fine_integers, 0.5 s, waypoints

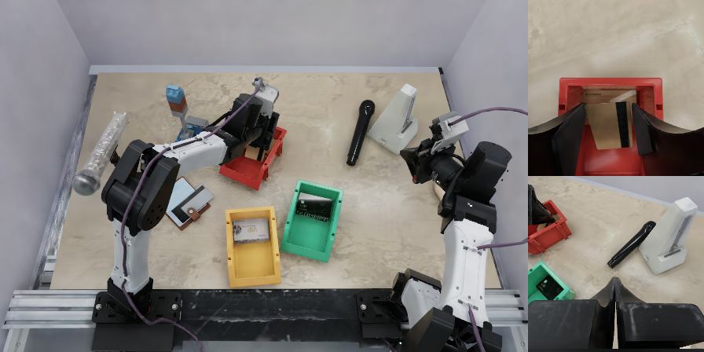R 298 -307 226, 87 41 -28, 42 -91 -2, 0. L 456 20 82, 73 -35 -59, -44 -90 0, 55. Camera -163 15 958, 48 0 -88, 0 -100 0
29809,-30695,22592,-22599,-4882,-16971,0,45571,1953,8200,25625,-5995,13093,5487

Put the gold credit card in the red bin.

29809,-30695,22590,-22610,-4883,-16942,0,45582,1952,8210,25627,-5952,13097,6986
